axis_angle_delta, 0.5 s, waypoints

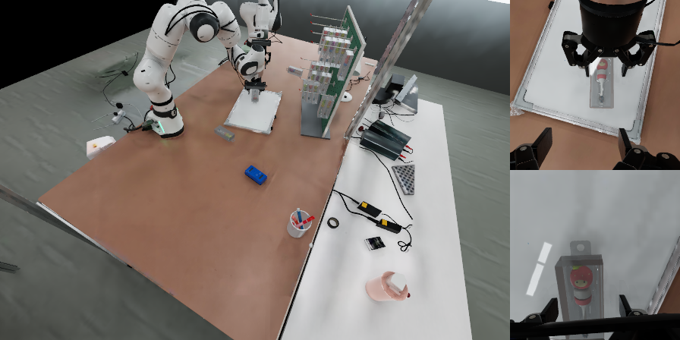R 272 21 50, -13 20 -97, -88 -47 2, 72. L 245 137 175, 17 -33 -93, -88 -47 0, 75. Camera 851 -1152 876, -24 55 -80, 88 47 6

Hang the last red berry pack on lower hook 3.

right position: 0.2 1.6 -2.1; rotation: 0.41 -0.76 -0.50 0.6; gripper: 7.2
left gripper: 7.6
